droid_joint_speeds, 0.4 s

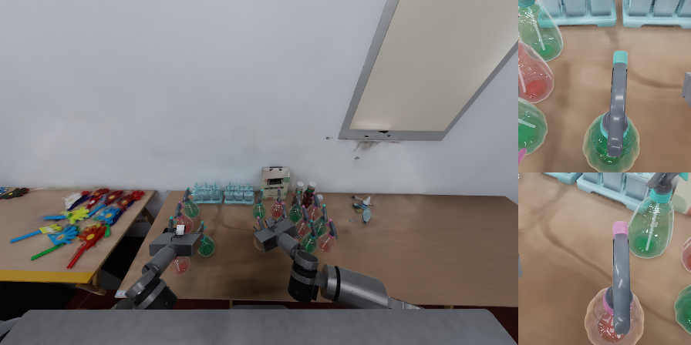R joints 118 -103 17 71 -21 -55 -121, 467 -23 251, 72 38 -58, 46 -89 0, 78. L joints -71 -90 144 -118 57 67 -50, 438 289 259, 82 -1 -57, -1 -100 0, 78. Torso joints 85. Base. Camera 78 0 895, 75 0 -66, 0 -100 0

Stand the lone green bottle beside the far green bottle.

[0.00, 0.00, 0.00, 0.00, 0.00, 0.00, 0.00, 0.01, 0.00, 0.00, 0.00, 0.00, 0.00, 0.00, 0.00, 0.00, 0.000, 0.049, -0.013, 0.005]
